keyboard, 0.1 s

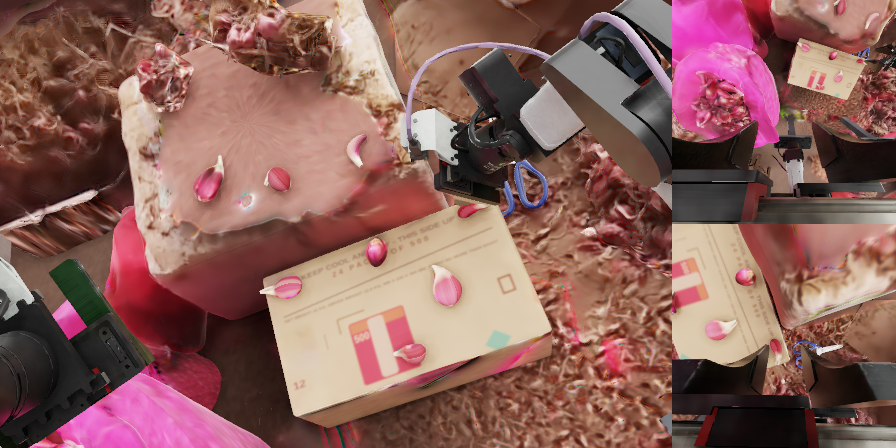R -101 876 440, -73 68 7, 5 -5 100, 51. L -374 491 107, -25 88 41, 86 1 50, 87. Camera 1114, -28 87 40, 95 31 0

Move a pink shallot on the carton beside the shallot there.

R> x1
